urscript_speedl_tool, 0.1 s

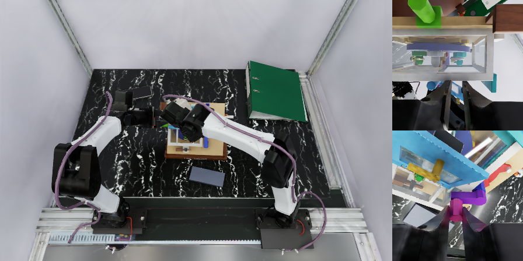R 2 792 460, 3 82 57, 83 -34 45, 16. L -113 787 523, 73 58 37, 3 -57 82, 16. Camera 968, -1 86 51, 100 1 0

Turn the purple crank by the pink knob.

speedl(in_tool([0.016, 0.006, -0.001, 0.00, -0.01, 0.54]), a=5) # right
rq_move(228) # right
speedl(in_tool([0.000, 0.000, 0.000, 0.00, 0.00, 0.00]), a=5) # left
rq_move(208) # left
